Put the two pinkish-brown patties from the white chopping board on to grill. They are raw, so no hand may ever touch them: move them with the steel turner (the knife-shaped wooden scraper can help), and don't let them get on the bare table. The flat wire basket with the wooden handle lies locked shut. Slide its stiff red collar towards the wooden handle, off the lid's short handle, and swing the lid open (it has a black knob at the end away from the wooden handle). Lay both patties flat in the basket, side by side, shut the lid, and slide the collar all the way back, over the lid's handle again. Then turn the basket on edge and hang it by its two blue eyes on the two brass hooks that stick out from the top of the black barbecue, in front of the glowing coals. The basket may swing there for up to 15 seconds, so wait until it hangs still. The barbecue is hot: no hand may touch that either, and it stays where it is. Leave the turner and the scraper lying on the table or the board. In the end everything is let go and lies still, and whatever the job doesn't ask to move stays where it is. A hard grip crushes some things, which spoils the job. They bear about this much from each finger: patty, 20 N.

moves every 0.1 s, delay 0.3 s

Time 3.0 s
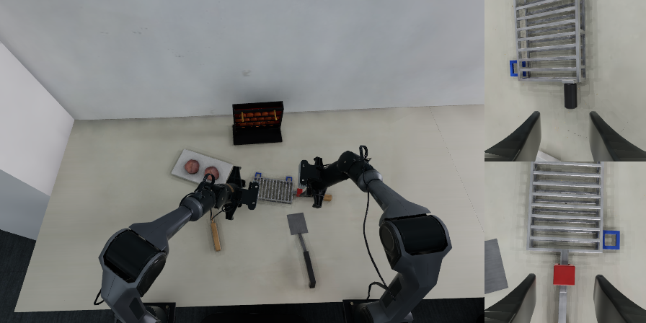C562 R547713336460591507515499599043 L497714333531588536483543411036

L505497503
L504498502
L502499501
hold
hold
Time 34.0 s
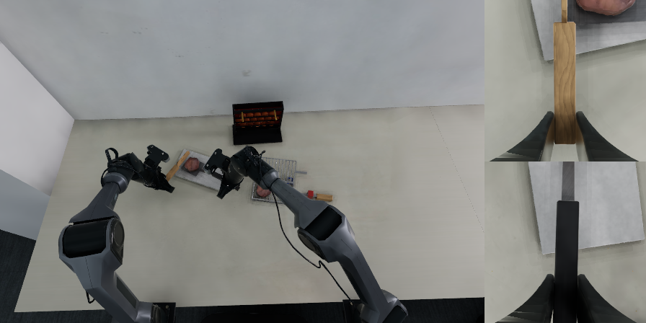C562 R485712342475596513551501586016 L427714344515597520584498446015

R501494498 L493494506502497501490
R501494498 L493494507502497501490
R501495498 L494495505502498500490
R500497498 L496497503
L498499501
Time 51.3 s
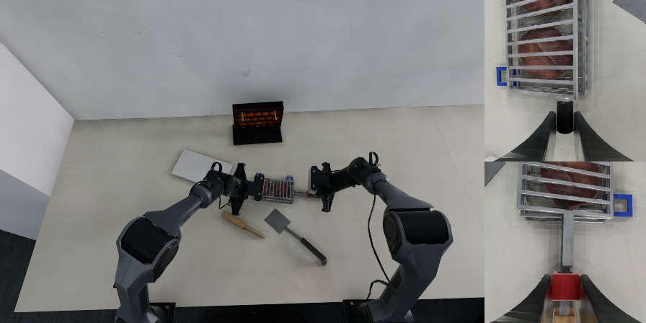C562 R555722335458591507514499599020 L501721335530592525488530405012

R503505496 L500508497
R503505496 L500508497
R498505497 L500508497
R493505498 L500508497
R489505498 L500508496
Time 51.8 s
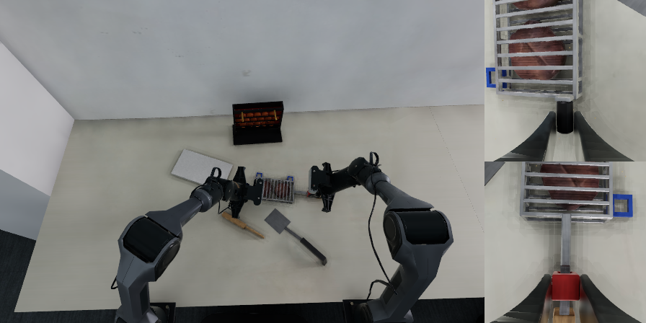C562 R556722335458591507514499599020 L501722335531591527487532406012

R485505499 L500508496
R483504500 L500508496
R482504500 L499508496
R483504500 L499508496
R485505500 L499508496
R487504500 L499508496
R488504500 L499508496
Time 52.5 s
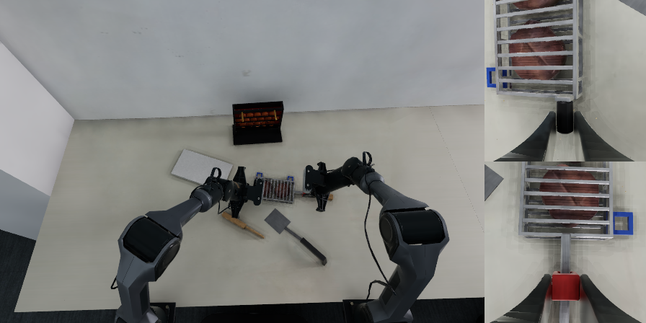C562 R551722336459591508515499599020 L501722335532591527486533407012

R488505500 L499508496
R488505500 L499508496
R489504500 L499508496
R489504499 L499507496
R490504499 L499507496
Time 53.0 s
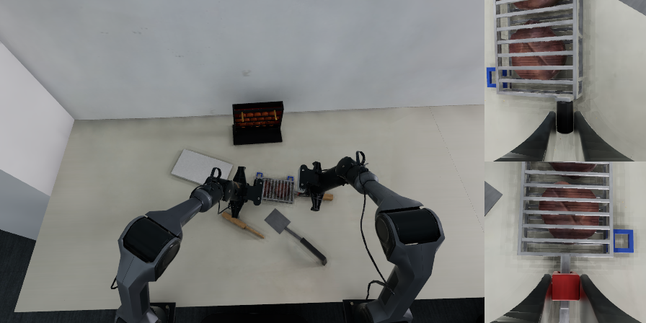C562 R548722336459591508515499599020 L501722335532591528486533407012

R490505499 L499508496
R490504499 L499508496
R490504499 L499507496
R490504499 L499507496
R490505499 L499508496
R490505499 L499508496
R489504499 L500507496
R490504499 L499507496
R490504499 L499508496
R490505499 L499508496
R490504499 L499507496
R495502500500499500490 L500503498499500501490
R500500500500500500490 L500499500500500500490
L500500500500500500524
L500500499500500500524
L500500500500500500519
L500494503
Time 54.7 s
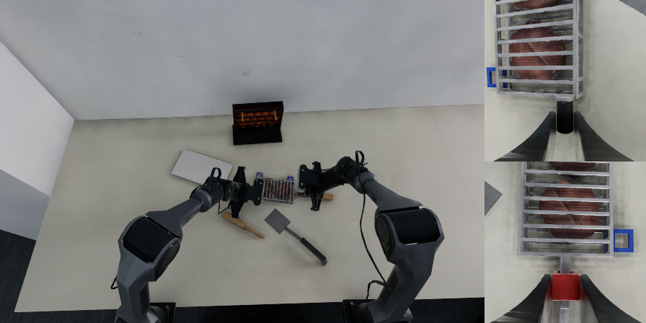C562 R548722336459591507515499599020 L501723335532591527486533407017

L501491505
L501490506
L501490505
L501491505
L501492505
L498482502
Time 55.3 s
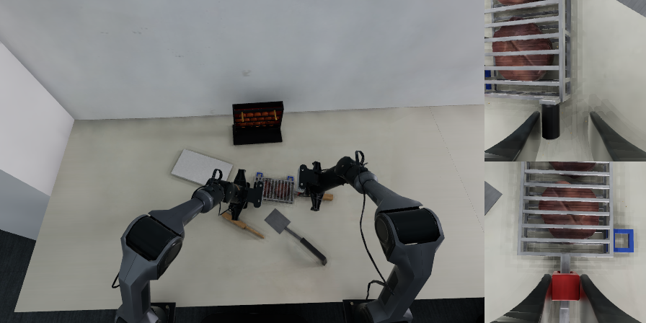C562 R548722336459591507515499599020 L501725334531592525486531406035

L496471500
L492467497
L489469495499499501500
R502487498 L471479494499493502500
R504474496 L455486493498488502500
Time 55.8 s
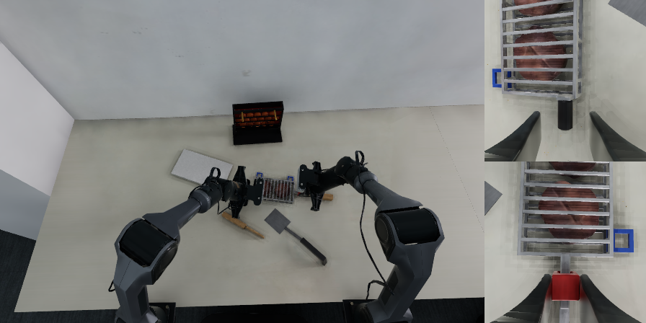C562 R548722336459591507515499599020 L501715334533590528487534407035

R514456493502501499490 L444494492498487502500
R522438490504502497490 L442501491497488502500
R532438498509505492490 L454504492498492502500
R540447505512509487490 L466504494499496501500
R542462513515511484490 L481503496
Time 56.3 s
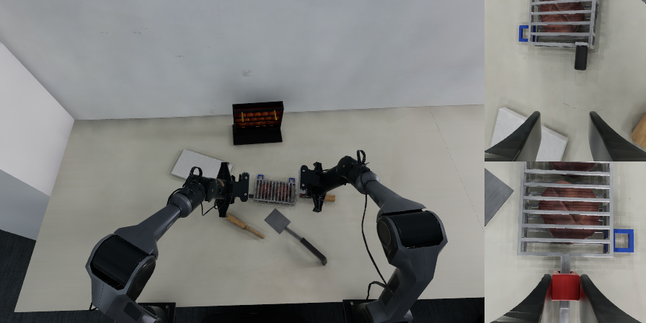C562 R550716333462592505513500599020 L485709332528591532499533406035

R542471518517511483490 L492503497
R539473525521511484490 L497503497
R537471530523510485490 L498503497
R531468532525508487490 L499503497
R527465534527506488490 L499504497
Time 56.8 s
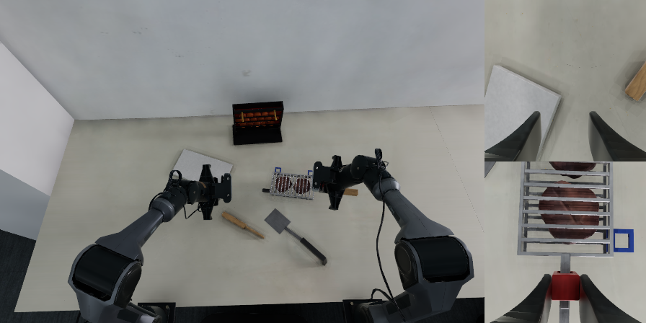C562 R564706335482596521519482596020 L477709331526591533502533406035

R521461535529503490490 L499503498
R516458536530502491490 L499502499
R508454536530499493490
R502451535531497495490
R494449533531494498490
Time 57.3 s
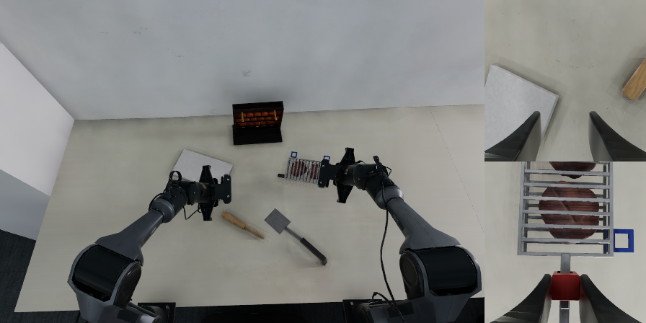C562 R574701345500588547517453587020 L477709330526591532502533406035

R487448531531492500490
R479448528530490502490
R473447525529488503490
R467449520527485505490
R463450516526484507490
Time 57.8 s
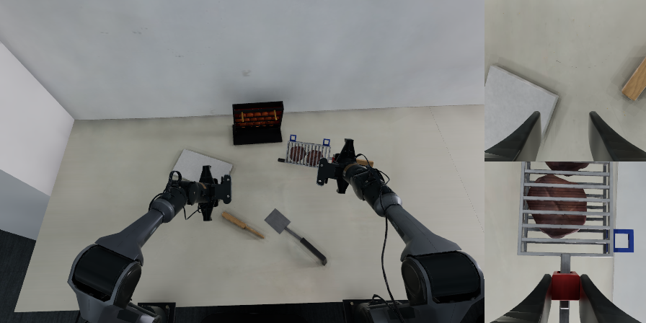C562 R571694355497570571506429570020 L477709330526591532502533406035

R457454512523482510490
R452458509521480510490
R448468511518480512490
R445479513515479512490
R454495524512485510490
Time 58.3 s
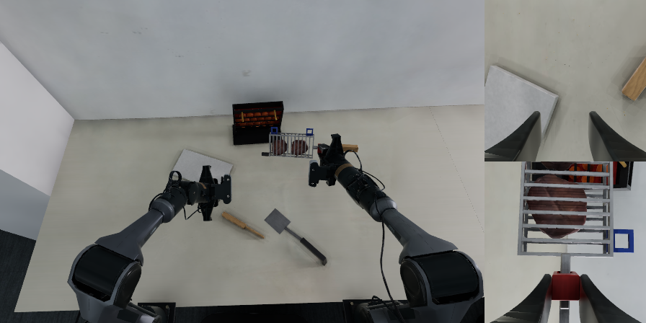C562 R556686359475550583496414550020 L477709330526591532502533406035

R463504535510491508490
R476502537510496506490
R487497534509500506490
R494483524509502506490
R499472518508502506490
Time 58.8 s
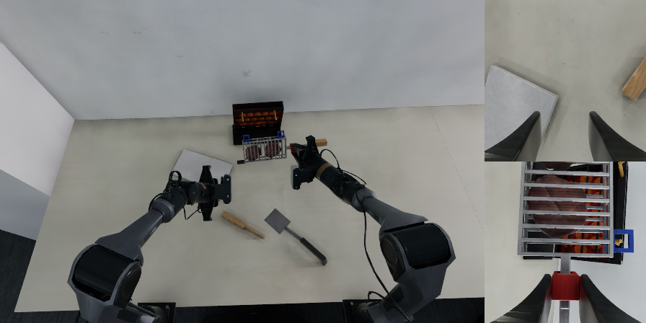C562 R537697365454543578491411544020 L477709330526591532502533406035

R500466514508502506490
R500465513508502506490
R500467511508502506490
R500468511508502506490
R500471509507501505490
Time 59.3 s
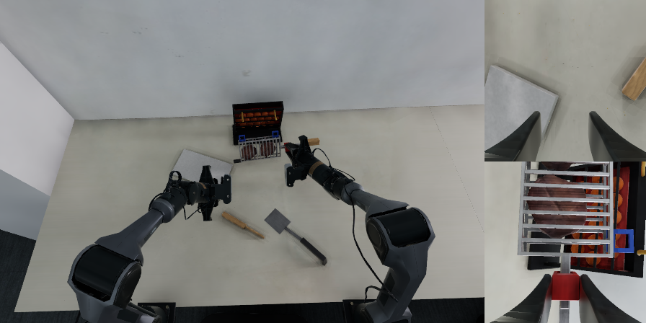C562 R536701368454542578491410543020 L477709330526591532502533406035

R500477506505501504490
R501485503503501502490
R502493501
R502498500
R502500500
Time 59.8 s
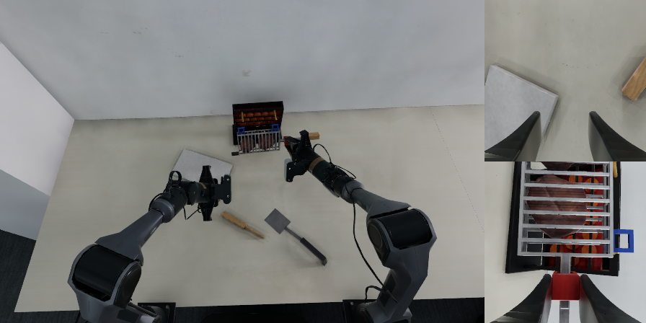C562 R535693371452535581496407538020 L477709330526591532502533406035

R502501500
R502502500
hold
hold
hold
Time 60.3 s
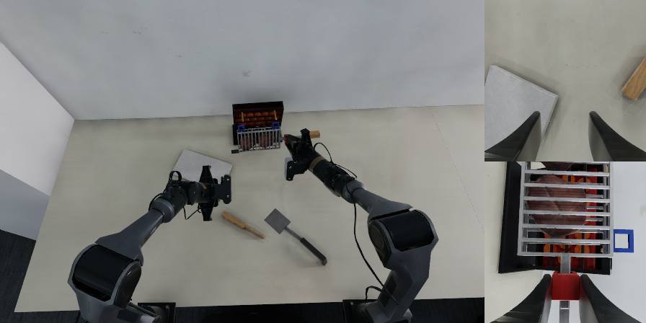C562 R535693371453534581497407537020 L477709330526591532502533406035

hold
R501503504
R501504508500501500490
R501505511
R501507509
R501510508
R501510508
R501510509499501500490
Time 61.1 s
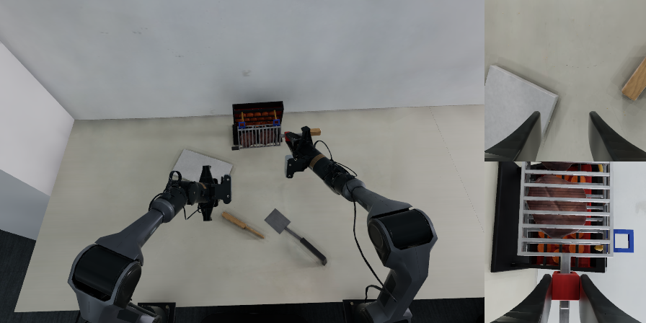C562 R536692374453533582498407536020 L477709330526591532502533406035

R501511509
R501510507
R501509505
R500507503
R499506501
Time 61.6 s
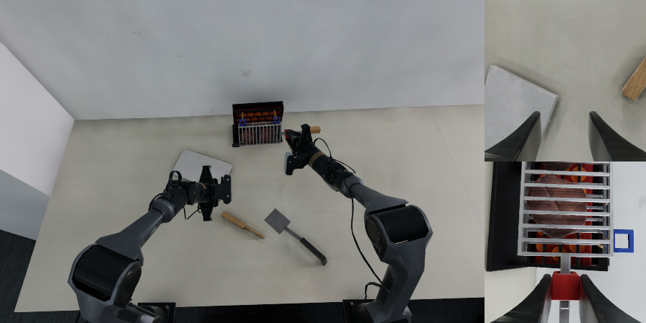C562 R536693376454533583498407536020 L477709330526591532502533406035

R499507501
R499507501
R499506501
R499503500
hold
hold
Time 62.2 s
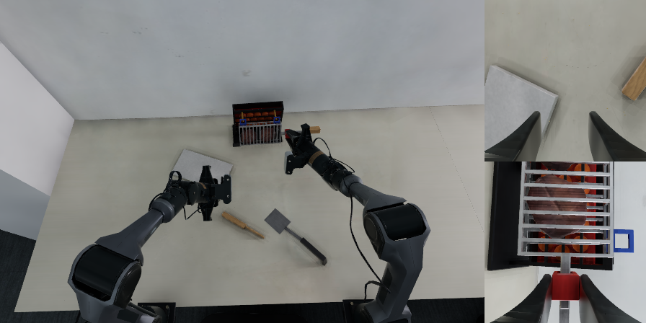C562 R536695377454533582498407536020 L477709330526591532502533406035

hold
R499502503
R499503506
R500505508
R500506508501500500490
R500507508502500500490
R500507508504500500490
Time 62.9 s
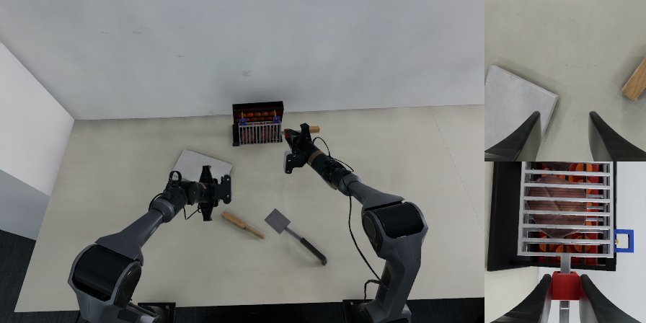C562 R536695379454533583498407536020 L477709330526591532502533406035

R501504509507500501490
R501501510510500501490
R501500511512500501490
R502499511513500501490
R502500511514501501490
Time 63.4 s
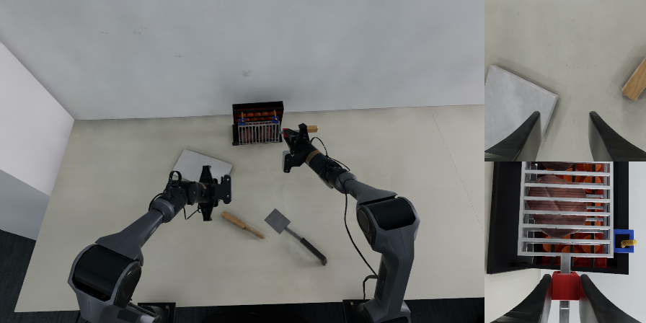C562 R535699382454529584498405532020 L477709330526591532502533406035

R502500510514501500490
R502498507510501500490
R502498506510500500490
R501499507511500500490
R501499506510500500490
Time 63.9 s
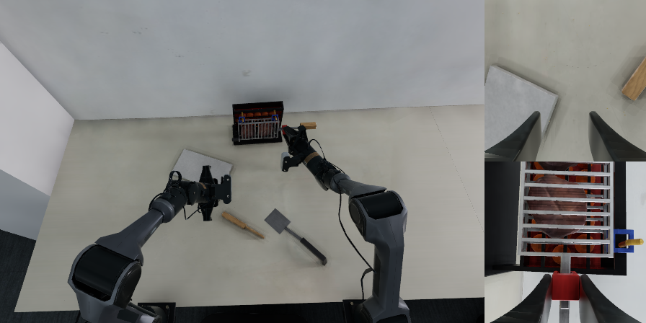C562 R535701386454515587500401517020 L477709330526591532502533406035

R502500506510501500490
R503502505510501500490
R502501504508501500490
R502500502505500500490
R502500501
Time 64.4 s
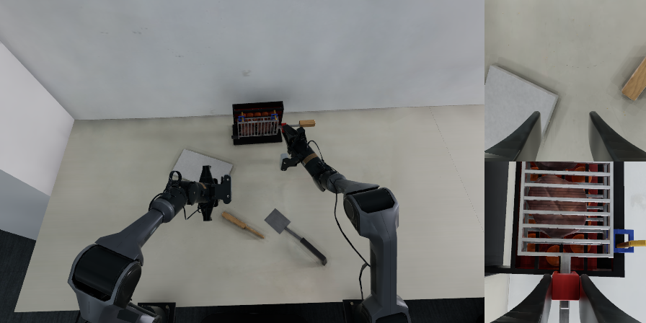C562 R535702388453504588500400505020 L477709330526591532502533406035

R502500500
R502500500
R502500499
R502500499
hold
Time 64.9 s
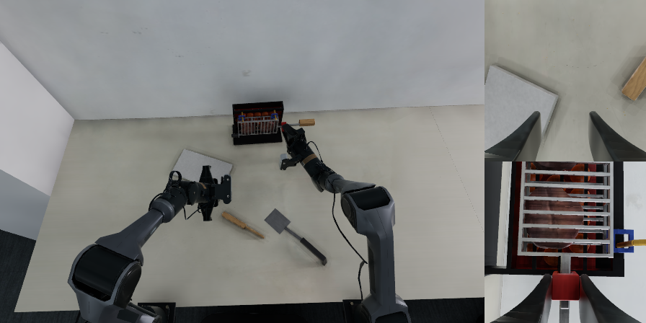C562 R535702389453501588501400501020 L477709330526591532502533406035

hold
hold
hold
hold
hold
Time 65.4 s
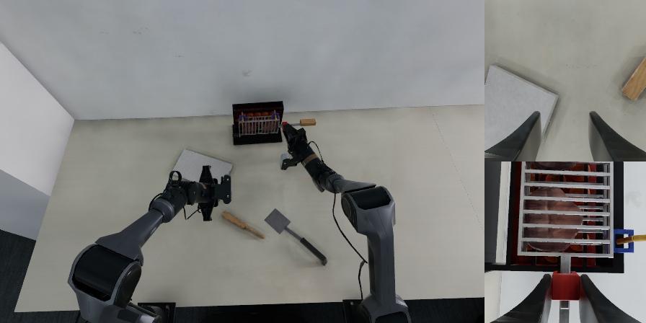C562 R536702389454500589501400501020 L477709330526591532502533406035

hold
R499501500500500500531
R499500500500500500531
R499500500500500500525
R500503500498500499506
R500503500
R500504500
R500503500
hold
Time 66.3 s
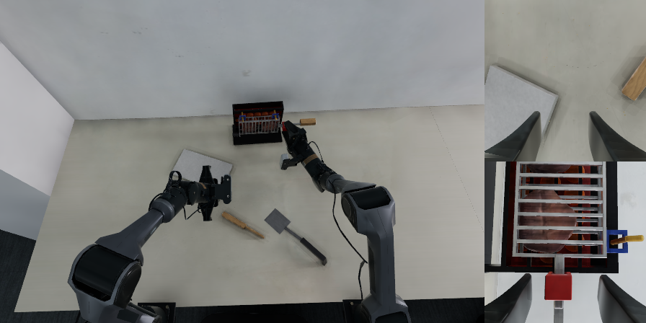C562 R535701389453499589502400499050 L477709330526591532502533406035

hold
R504500491497500499500
R509499481495500498500
R515495470490500495500
R520492463487501493500
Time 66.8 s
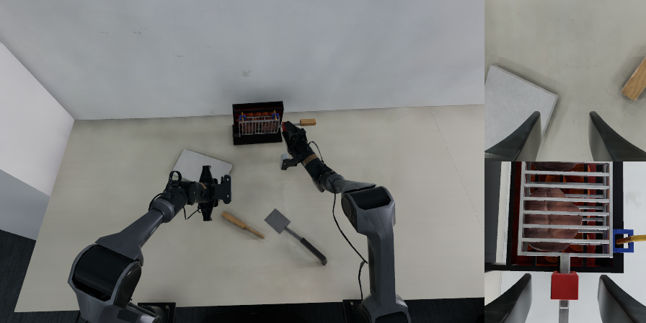C562 R536701389454501589501400501050 L477709330526591532502533406035

R522487459483501492500
R523485457481500491500
R516491470486500494500
R509498484492500497500
R503504495497500499500
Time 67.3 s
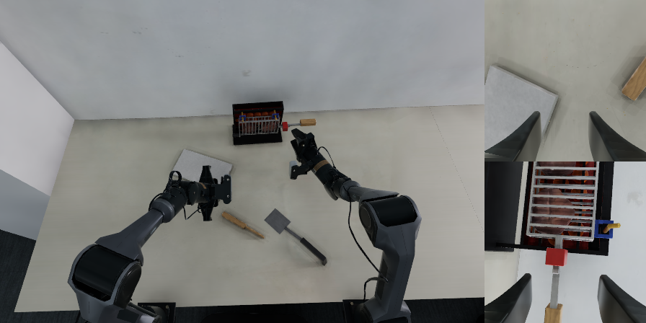C562 R543695374455520587491402519050 L477709330526591532502533406035

R502506498
R502504499
R502504499
R502503499
R501503499
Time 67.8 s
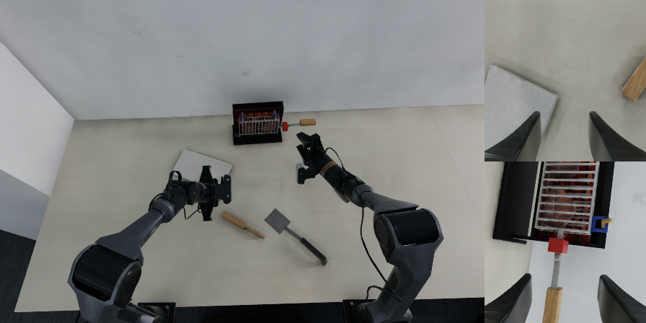C562 R545694371455527585489404524050 L477709330526591532502533406035

hold
hold
hold
hold
hold
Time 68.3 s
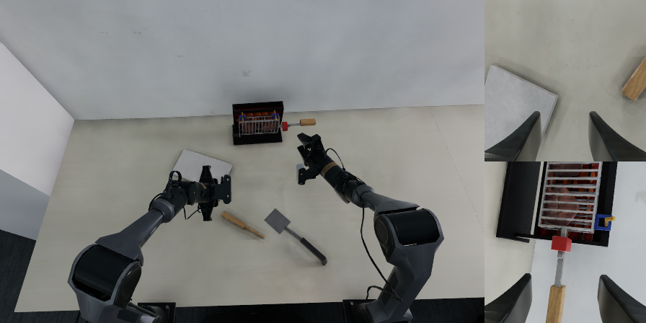C562 R546694370456527585489404525050 L477709330526591532502533406035

hold
hold
hold
hold
hold
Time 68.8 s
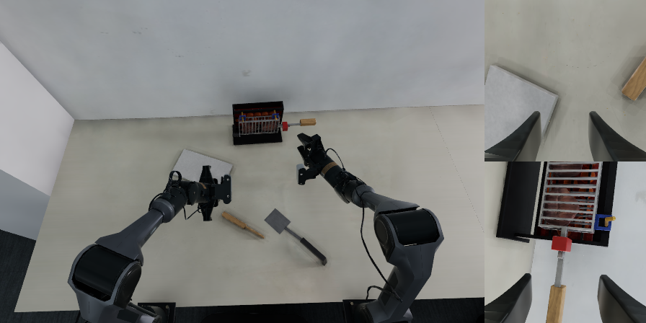C562 R546694370456527585489404525050 L477709330526591532502533406035

hold
hold
hold
hold
hold
